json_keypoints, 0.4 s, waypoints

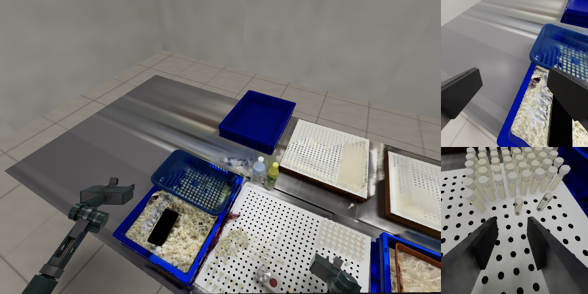R 348 -453 50, 53 -45 -72, -64 -77 2, 35. L 596 407 230, 74 1 -68, -2 -100 -3, 80. Base. Camera 106 0 982, 69 -1 -72, -1 -100 0
{"right": {"points": [284.9, -398.9, 136.6, 365.5, -431.7, 49.6, 330.4, -474.1, 50.4]}, "left": {"points": [507.3, 406.4, 310.8, 594.3, 357.1, 227.8, 596.7, 457.0, 231.2]}, "base": [0.0, 0.0, 0.000]}

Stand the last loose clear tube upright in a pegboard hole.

{"right": {"points": [336.5, -408.0, 188.3, 379.0, -409.8, 72.8, 345.4, -452.8, 74.0]}, "left": {"points": [507.3, 406.4, 310.8, 594.4, 357.0, 227.9, 596.8, 456.9, 231.2]}}
